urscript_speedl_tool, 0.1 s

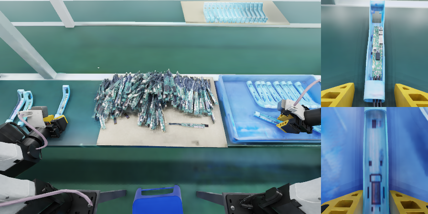R 493 543 226, -38 91 19, 46 1 89, 24. L -448 547 254, 1 44 90, 100 -1 -1, 42. Camera 559, 0 87 49, 100 1 0

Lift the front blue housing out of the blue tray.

speedl(in_tool([0.019, 0.031, -0.068, -0.12, -0.06, -0.06]), a=5) # right
rq_move(220) # right
speedl(in_tool([0.138, -0.036, -0.033, 0.13, 0.31, 0.24]), a=5) # left
rq_move(134) # left
